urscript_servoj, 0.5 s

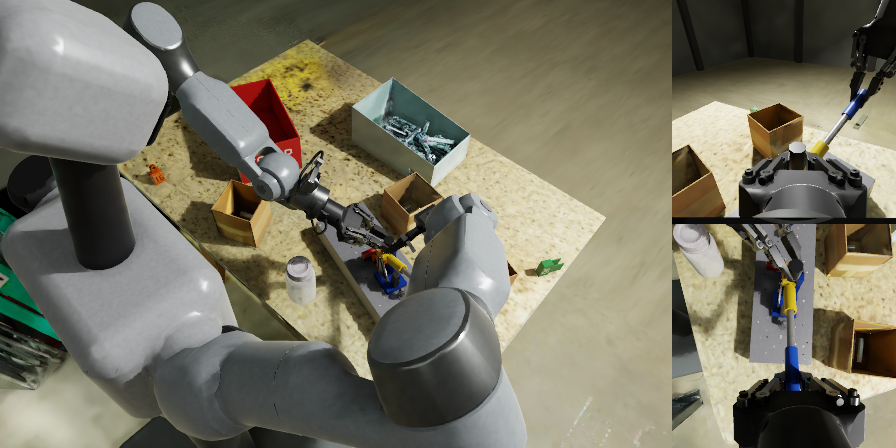R joints 99 47 -142 115 67 -27 -41, 426 -271 202, 17 12 -98, 97 -20 15, 19. L joints 135 60 -78 -113 -96 -8 -16, 469 -121 174, 44 -78 -44, -87 -49 0, 22. Camera -48 -480 1045, 43 44 -79, 71 -70 0
servoj([1.7283, 0.8138, -2.4865, 1.9992, 1.1649, -0.4728, -0.7159]) # right
rq_move(200) # right
servoj([2.3623, 1.0554, -1.3612, -1.9672, -1.6688, -0.1418, -0.2791]) # left
rq_move(192) # left

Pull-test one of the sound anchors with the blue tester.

servoj([1.6987, 1.0813, -2.4438, 1.9519, 1.3028, -0.5071, -0.7487]) # right
rq_move(255) # right
rq_move(255) # left
